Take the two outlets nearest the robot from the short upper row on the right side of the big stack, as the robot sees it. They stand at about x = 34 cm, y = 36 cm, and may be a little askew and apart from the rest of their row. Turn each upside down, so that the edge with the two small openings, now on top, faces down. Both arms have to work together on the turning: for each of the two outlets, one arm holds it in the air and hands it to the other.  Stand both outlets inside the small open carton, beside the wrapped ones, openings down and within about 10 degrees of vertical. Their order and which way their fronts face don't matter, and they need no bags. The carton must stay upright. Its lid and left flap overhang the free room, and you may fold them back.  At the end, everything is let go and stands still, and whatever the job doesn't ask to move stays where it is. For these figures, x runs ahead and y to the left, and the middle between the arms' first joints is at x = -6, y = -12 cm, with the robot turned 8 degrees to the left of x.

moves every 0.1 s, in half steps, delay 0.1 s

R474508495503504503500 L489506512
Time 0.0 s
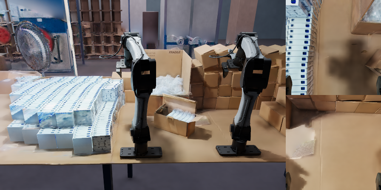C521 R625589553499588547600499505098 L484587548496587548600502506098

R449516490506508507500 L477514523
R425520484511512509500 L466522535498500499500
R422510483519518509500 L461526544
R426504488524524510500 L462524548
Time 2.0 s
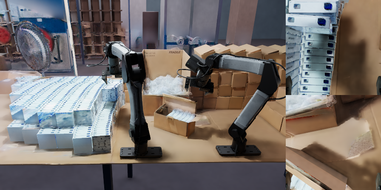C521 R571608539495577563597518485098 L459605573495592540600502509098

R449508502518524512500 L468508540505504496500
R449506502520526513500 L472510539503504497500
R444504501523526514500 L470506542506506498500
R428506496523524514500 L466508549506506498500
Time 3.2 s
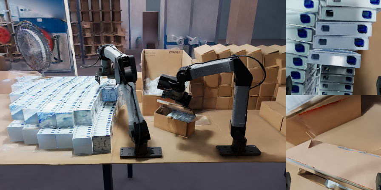C521 R544619534503567575591529470098 L447611586494591540600502510098

R464486498510508514500 L502502499500504494500
R471486500510508507500 L504502499500504494500
R478486502512508505500 L504502499500504494500
R480484502512508505500 L504502499500504494500
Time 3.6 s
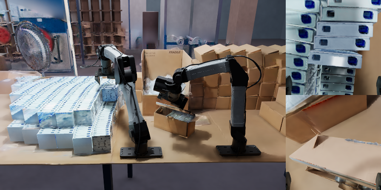C521 R539620533501566575588534468098 L447611586495591540600502510098

R482484501513506502500 L502502499499504496500
R484484502513506502500
R489482505513504501500
R495482505512504499500
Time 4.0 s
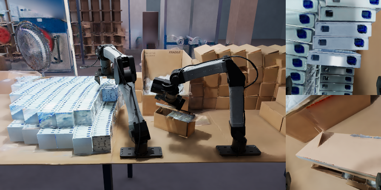C521 R536621533501566575587536467098 L447611586497592540600500508098

R497480505512504499500
R497480505510504499500
R497480505510502499500
R500480506510502497500
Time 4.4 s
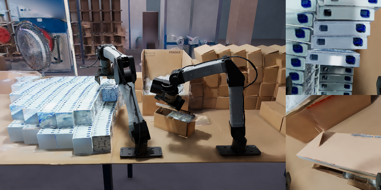C521 R536620533501565576586538467098 L447611586497592540600500508098

R501484504509502495500
R503490503505502496500
R506498500
R506500500
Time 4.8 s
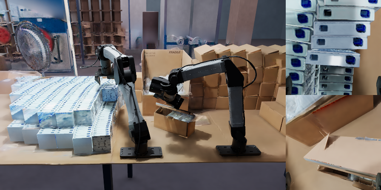C521 R535618533502562579586539468098 L447611586497592540600500508098

R504500501
hold
hold
hold
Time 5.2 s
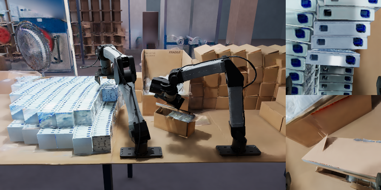C521 R536618533503562579587538467098 L447611586497592540600500508098

hold
R498504494499498498500 L499502502
R497506488498496494500 L499506504500502500500
R498506486498496494500 L500506506
R495508483498496492500 L500508508502504499500
R497508482498496492500 L499508511
R498508484500496492500 L499506511502506501500
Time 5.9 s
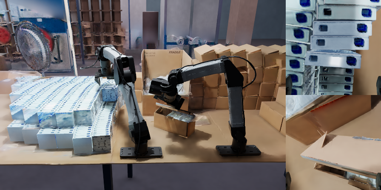C521 R535619531503562578588535469098 L447612586498592539600500507098

R499510482500496492500 L499508513502506501500
R497510482500496492500 L500510515502506501500
R498508484500496492500 L500508515504506501500
R498508486500496492500 L501506516504506501500
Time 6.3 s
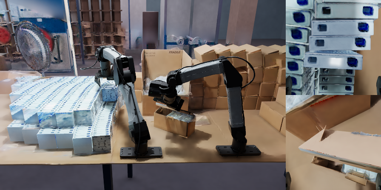C521 R534620529503562578590531471098 L447614586498593538600500506098

R500508485500496492500 L501506516506506500500
R500508485500496492500 L501508516504506499500
R502510485500496492500 L501508518504506501500
R502512487499496490500 L501510518504506501500
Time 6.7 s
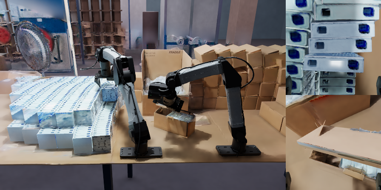C521 R534621527504563578592528473098 L446615587499593538600500504098

R503512489499496490500 L501508516506506500500
R506516490499496490500 L502506516506506500500
R507518490499494488500 L502512516504506499500
R507518490499494488500 L503514512504506499500
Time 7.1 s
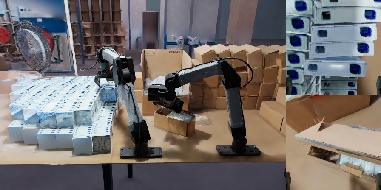C521 R534622526504563578593526474098 L446616588499592539600500503098

R512522490498494486500 L503518512
R514528490498494484500 L505518511
R516530491497492482500 L504520507
R518534489498492480500 L506518507
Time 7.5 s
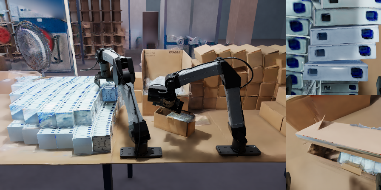C521 R534623525504563578594524475098 L446618589499592539600500502098

R518536489496492480500 L506516507
R516534489497492482500 L506514507
R516534491496492480500 L507516504
R516536489496490480500 L509518502
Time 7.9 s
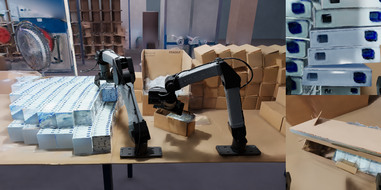C521 R535625524506563578595519477098 L445619590498591541600501502098

R514534490497490482500 L510520497
R513536488497490482500 L512524497
R511534488498492484500 L513528494496502495500
R500500500500500500500 L500500500500500500500
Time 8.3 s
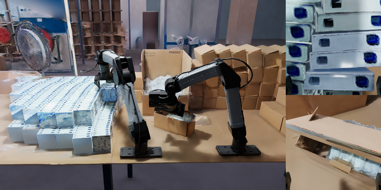C521 R537627523507563577597514480098 L445619591497591542600502501098

R500500500500500500500
hold
hold
hold
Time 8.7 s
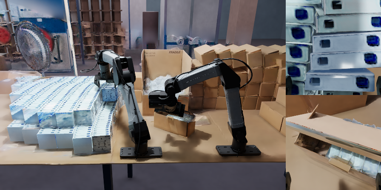C521 R537628523507563577597513480098 L445619591497591542600502501098

hold
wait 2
R505512496498496494500 L511498501
R510526493499492488500 L521496500498502499500
R516540489497490482500 L531496499497502497500
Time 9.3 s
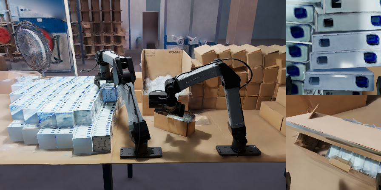C521 R537628523507563577597513481098 L445619591498591542600502501098

R519552486495488476500 L537494498496500495500
R520550490496486478500 L537498498496500495500
R520550498494488479500 L536504496496500495500
R524536510496492485500 L531510493
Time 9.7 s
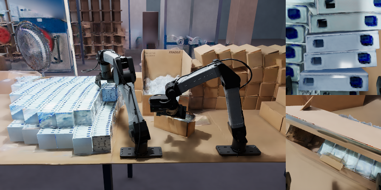C521 R540633522510563577599503485098 L447619591499591541600501500098

R523520521495496491500 L523514493
R522502527496500495500 L521516492
R523484531498504499500 L523522491
R524470533497508503500 L522520490496498495500
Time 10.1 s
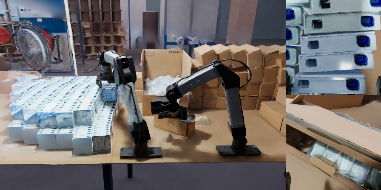C521 R542635525513563577599497486098 L448622591499592539600501500098

R524462535497510503500 L518502497
R526458540499514502500 L520486505506500500500
R529456542498514501500 L524486504506500500500
R533460543498516501500 L526486505506500500500
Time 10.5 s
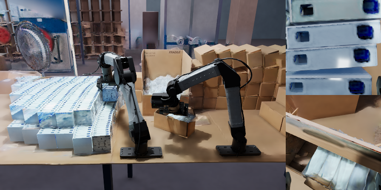C521 R545631532517563576598499478098 L449624590501593537600499500098

R538464545498516499500 L530482504506498500500
R541472549498518499500 L530478504508498500500
R541480551498518499500 L530476502509498502500
R539490549498516499500 L529472500509498502500
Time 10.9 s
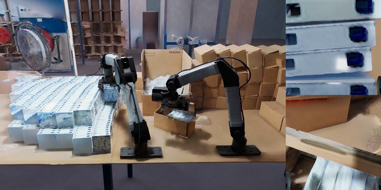C521 R550627540525563573595500468098 L451626590502593536600498500098

R536498546498516499500 L527468501509498502500
R530504541498512499500 L523466502509498504500
R526508540498510501500 L519468501509498504500
R502524514498506501500 L516462498509498504500
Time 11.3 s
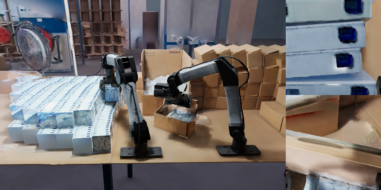C521 R556627547533563571591498459098 L453626591502593536600498500098

R478538490 L514456498509498504500
R453548480 L514452498509498504500
R436550481 L512446499509498504500
R430534503 L510438497509498504500
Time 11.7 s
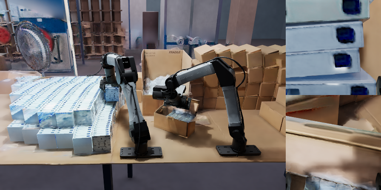C521 R551632546534562571591497459098 L453626591502593536600498500098

R431518520 L503434497509498504500
R434508531 L496442493507498502500
R438508537 L488456489
R461498515495502495500 L484468486
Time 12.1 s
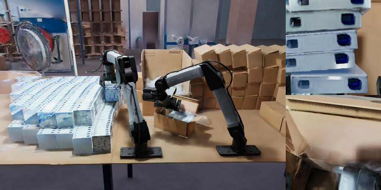C521 R537633551531563572591503459098 L453619591500592540600500500098

R484484496494500493500 L475480484
R513466467494500493500 L482490487
R526454447495500497500 L494500493
R526460451 L505506496
